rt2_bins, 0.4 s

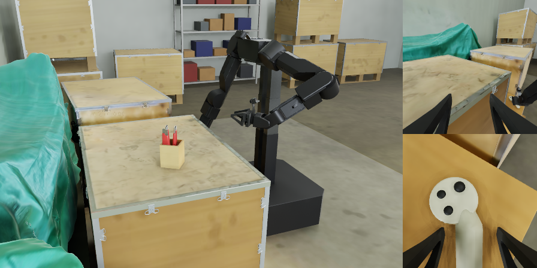R 443 -354 -367, 40 -51 -76, -78 -62 1, 66. L 374 305 108, 71 -70 8, -70 -71 0, 49. Base. Camera 1114 1854 628, -32 -88 -34, -94 34 0

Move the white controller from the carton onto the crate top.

0 130 136 127 129 125 136 217 128 128 129 128 128 128 126 128 128 128
